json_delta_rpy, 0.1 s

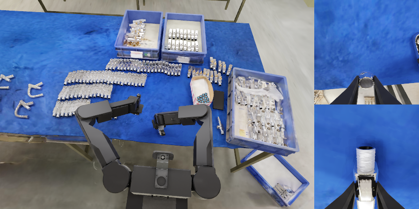R 412 27 20, -1 0 -100, -33 95 0, 30. L 463 197 125, 0 0 -100, -15 -99 0, 22. Camera -111 19 1220, 52 3 -86, 7 -100 1

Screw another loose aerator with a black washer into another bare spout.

{"right": {"position": {"x": -0.6, "y": -0.4, "z": 0.1}, "grip": 0.42}, "left": {"grip": 0.12}}
